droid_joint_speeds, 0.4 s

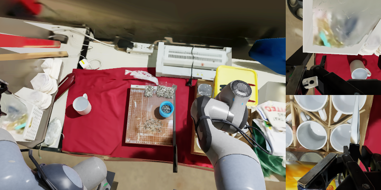R joints -23 -15 25 -146 10 131 -17, 428 -231 195, -1 2 -100, -21 98 2, 29. L joints 48 -23 10 -130 4 107 132, 219 622 350, 0 0 -100, 97 25 0, 88. Camera 70 6 1212, 35 9 -93, 25 -97 0

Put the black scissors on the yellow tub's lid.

[0.00, 0.14, -0.10, 0.38, -0.13, -0.22, -0.50, 1.00, 0.00, 0.00, 0.00, 0.00, 0.00, 0.00, 0.00, 0.00]
